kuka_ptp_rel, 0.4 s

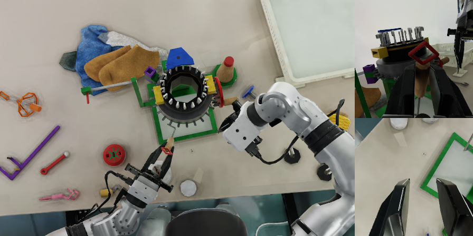R joints -102 -67 93 7 42 -19 74, 260 -76 145, -19 48 -85, 71 67 22, 28. L joints -9 70 -53 -47 -18 -19 40, 227 55 180, 80 -55 24, -52 -84 -18, 14. Camera 90 39 927, 26 -1 -96, -4 -100 0

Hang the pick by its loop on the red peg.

R: PTP_REL {A1 -3.02, A2 2.88, A3 5.02, A4 -5.01, A5 -13.00, A6 9.60, A7 -2.98}
R: GRIP(28.8)
L: PTP_REL {A1 1.68, A2 4.87, A3 5.58, A4 -3.12, A5 -12.51, A6 2.05, A7 10.09}
L: GRIP(0.0)
